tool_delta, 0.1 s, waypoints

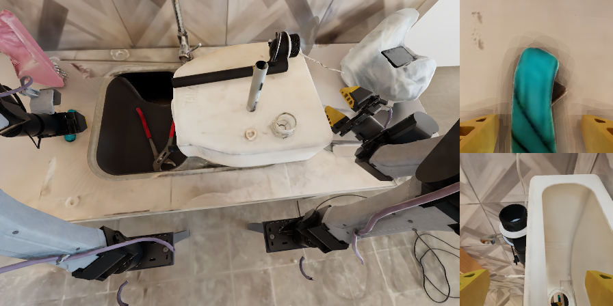R 329 418 323, -57 4 82, 0 100 -4, 70. L -481 542 291, -9 87 49, 98 -1 19, 61. Camera 555, 5 93 35, 100 -6 0

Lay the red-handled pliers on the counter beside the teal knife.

R500500500499499500501 L521511450500499499533
